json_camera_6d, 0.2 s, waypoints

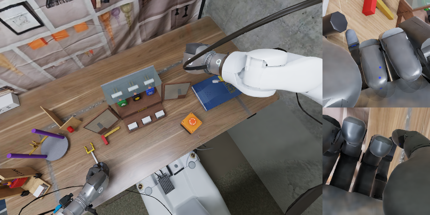R 139 -174 561, 37 -42 83, 87 46 -16, 0, tips -37 -156 231, -40 -161 231, -11 -127 172, 11 -127 167, 23 -134 139. L -299 272 674, -53 -51 67, 82 -52 26, 41, tips -75 139 221, -75 192 222, -32 148 128, -13 151 125, 2 166 111. Camera 776, 0 -33 -94
{"right": {"position": [0.139, -0.174, 0.561], "rotation": [0.312, -0.783, -0.537, 0.875, 0.458, -0.159], "gripper": 0.000, "thumb": [-0.037, -0.156, 0.231], "index": [-0.040, -0.161, 0.231], "middle": [-0.011, -0.127, 0.172], "ring": [0.011, -0.127, 0.167], "little": [0.023, -0.134, 0.139]}, "left": {"position": [-0.299, 0.272, 0.674], "rotation": [-0.216, -0.689, -0.692, 0.817, -0.515, 0.259], "gripper": 0.041, "thumb": [-0.075, 0.139, 0.221], "index": [-0.075, 0.192, 0.222], "middle": [-0.032, 0.148, 0.128], "ring": [-0.013, 0.151, 0.125], "little": [0.002, 0.166, 0.111]}}

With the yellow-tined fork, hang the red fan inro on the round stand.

{"right": {"position": [0.139, -0.174, 0.561], "rotation": [0.314, -0.783, -0.537, 0.874, 0.459, -0.159], "gripper": 0.000, "thumb": [-0.037, -0.155, 0.231], "index": [-0.040, -0.161, 0.231], "middle": [-0.011, -0.127, 0.172], "ring": [0.011, -0.127, 0.167], "little": [0.023, -0.134, 0.139]}, "left": {"position": [-0.301, 0.272, 0.678], "rotation": [-0.218, -0.690, -0.691, 0.815, -0.518, 0.260], "gripper": 0.035, "thumb": [-0.075, 0.139, 0.221], "index": [-0.075, 0.192, 0.222], "middle": [-0.032, 0.148, 0.128], "ring": [-0.013, 0.151, 0.125], "little": [0.002, 0.166, 0.111]}}
